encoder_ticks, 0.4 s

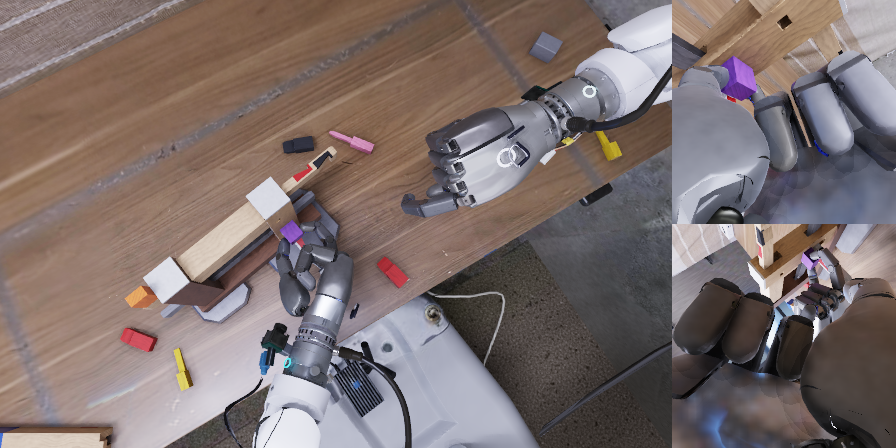R joints -21 -69 -34 -96 -87 57 -54, 458 -174 230, 23 48 -85, -14 -85 -52, 32, tips -23 -143 236, -19 -179 235, -4 -138 138, 19 -142 130, 32 -145 124. L joints 42 46 54 -121 150 -15 -4, 523 -8 121, 98 9 -18, 10 -99 6, 22, tips -46 151 227, -45 181 229, -18 138 131, 4 142 127, 22 145 123. Camera 386 2 768, 18 -11 -98, -54 -84 0
1808,1264,1661,957,1062,2694,1431,32,-23,-143,236,-19,-179,235,-4,-138,138,19,-142,130,32,-145,124,2529,2570,2658,667,3753,1873,1999,22,-46,151,227,-45,181,229,-18,138,131,4,142,127,22,145,123

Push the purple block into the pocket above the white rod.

1808,1264,1661,957,1062,2694,1431,35,-23,-143,236,-19,-179,235,-4,-138,138,19,-142,130,32,-145,124,2522,2565,2656,679,3752,1875,2003,0,-46,151,227,-45,181,229,-18,138,131,4,142,127,22,145,123
